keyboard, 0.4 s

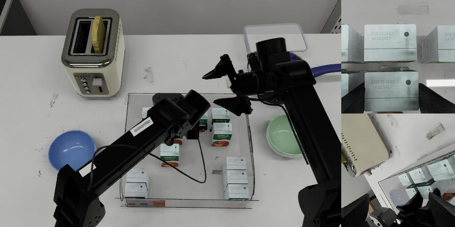R 99 700 475, -75 60 27, 44 76 -48, 74. L 0 817 419, -1 91 42, 100 2 -1, 54. Camera 898, -1 87 50, 100 1 0

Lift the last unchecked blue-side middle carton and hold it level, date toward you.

R> a1 f18 s14 k5 q2 l4 L> r22 z11
